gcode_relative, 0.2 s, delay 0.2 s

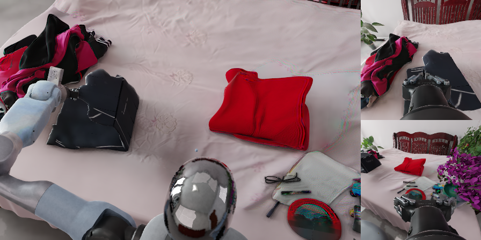R 300 -446 272, 77 31 -55, 39 -92 2, 103. L 585 647 218, 69 12 -71, 9 -99 -8, 9. Camera -381 -92 1490, 59 19 -78, 31 -95 0

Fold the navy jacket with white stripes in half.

T2 G91 G1 X-4.6 Y19.2 Z-16.7 A-0.5 B-0.1 C0.1 S0.0
